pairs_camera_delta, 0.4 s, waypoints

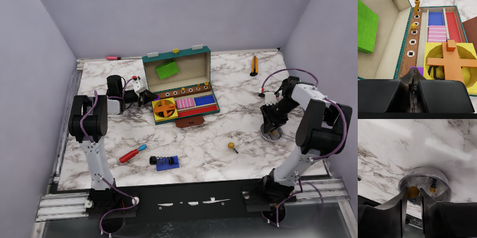R 391 43 936, -26 46 85, 90 -21 39, 22. L -112 -108 1008, 94 -20 26, 30 87 -39, 0. Camera 890, -2 -48 -88

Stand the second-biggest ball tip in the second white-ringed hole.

R: position x=-23 y=-47 z=-65 rotation rx=+5.9 ry=-2.3 rz=+3.1 grip=-22 | L: position x=-1 y=+11 z=+10 rotation rx=-4.5 ry=-0.7 rz=-0.7
